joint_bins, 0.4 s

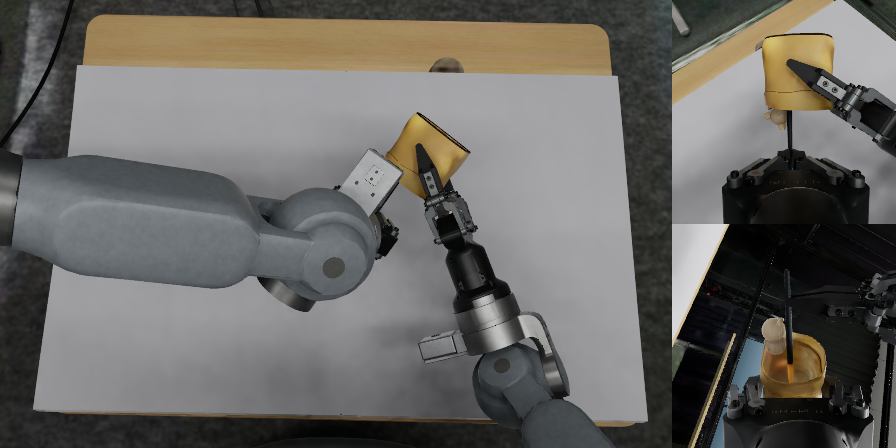R joints -74 68 -7 74 -87 -22 42, 477 -95 188, 91 37 21, -32 28 91, 66. L joints -2 -63 80 -105 -114 21 -57, 411 -36 151, 39 -20 -90, -58 -81 -7, 4. Camera 98 3 1115, 30 1 -96, 2 -100 0

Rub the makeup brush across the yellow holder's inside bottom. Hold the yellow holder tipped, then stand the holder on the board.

128 128 128 128 128 128 128 65 127 118 133 128 132 135 127 0
